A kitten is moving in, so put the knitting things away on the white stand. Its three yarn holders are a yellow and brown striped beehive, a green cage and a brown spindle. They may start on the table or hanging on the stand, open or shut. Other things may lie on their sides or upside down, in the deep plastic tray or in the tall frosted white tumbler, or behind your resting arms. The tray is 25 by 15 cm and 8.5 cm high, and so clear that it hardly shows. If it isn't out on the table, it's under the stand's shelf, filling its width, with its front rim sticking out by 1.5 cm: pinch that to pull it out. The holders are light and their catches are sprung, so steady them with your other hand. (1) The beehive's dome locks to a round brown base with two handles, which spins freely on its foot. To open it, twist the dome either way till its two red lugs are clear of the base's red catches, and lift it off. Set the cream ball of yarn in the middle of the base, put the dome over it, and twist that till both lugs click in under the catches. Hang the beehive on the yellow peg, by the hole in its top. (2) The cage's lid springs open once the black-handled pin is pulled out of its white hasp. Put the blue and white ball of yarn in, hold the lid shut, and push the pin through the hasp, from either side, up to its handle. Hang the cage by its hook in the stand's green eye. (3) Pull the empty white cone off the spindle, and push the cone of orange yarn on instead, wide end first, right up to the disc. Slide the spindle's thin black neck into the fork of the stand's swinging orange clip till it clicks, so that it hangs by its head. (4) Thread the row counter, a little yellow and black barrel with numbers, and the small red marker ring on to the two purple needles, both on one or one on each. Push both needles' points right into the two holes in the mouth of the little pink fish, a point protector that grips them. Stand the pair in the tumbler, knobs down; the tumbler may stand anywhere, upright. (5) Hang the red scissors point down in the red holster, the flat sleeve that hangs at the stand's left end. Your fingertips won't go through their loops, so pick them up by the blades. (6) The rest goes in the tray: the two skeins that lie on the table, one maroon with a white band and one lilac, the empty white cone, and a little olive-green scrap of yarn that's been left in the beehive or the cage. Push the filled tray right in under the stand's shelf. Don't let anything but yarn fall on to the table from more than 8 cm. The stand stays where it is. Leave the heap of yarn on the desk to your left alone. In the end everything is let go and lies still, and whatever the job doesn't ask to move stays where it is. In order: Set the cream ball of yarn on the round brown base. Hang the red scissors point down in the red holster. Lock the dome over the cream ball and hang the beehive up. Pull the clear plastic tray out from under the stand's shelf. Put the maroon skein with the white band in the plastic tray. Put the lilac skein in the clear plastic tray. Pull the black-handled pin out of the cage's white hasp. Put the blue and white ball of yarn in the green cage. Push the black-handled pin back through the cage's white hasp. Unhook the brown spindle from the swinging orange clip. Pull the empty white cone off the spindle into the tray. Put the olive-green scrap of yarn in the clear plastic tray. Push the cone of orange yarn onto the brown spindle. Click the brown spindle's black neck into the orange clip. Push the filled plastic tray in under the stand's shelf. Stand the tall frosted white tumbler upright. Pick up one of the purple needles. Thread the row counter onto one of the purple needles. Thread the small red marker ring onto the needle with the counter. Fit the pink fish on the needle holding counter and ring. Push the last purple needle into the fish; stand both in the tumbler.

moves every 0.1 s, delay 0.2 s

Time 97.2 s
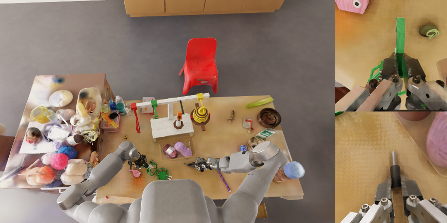C563 R539866330434573515523500597014e617725308 L464854323529595488539500592008e389762262

L502498501
L502498501
L502498501
L502498501
L502498501
L502498501
L501499501
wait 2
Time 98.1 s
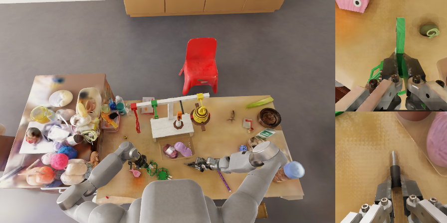C563 R539866330434573515523500597014e617725308 L465853322529595488539499592008e389762262

R500500500500500500521
R500500500500500500521
R500500500500500500517
R500500500500500500506
hold
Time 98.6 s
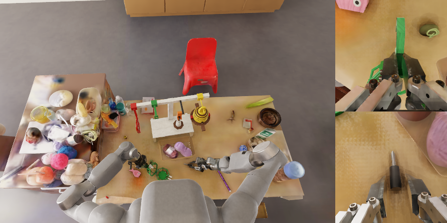C563 R539866330434573515523500597032e618724308 L465853322529595488539499592008e389762261

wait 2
R512480498
R524460496
R533467504500500497500
R533481509500499495500e523478478
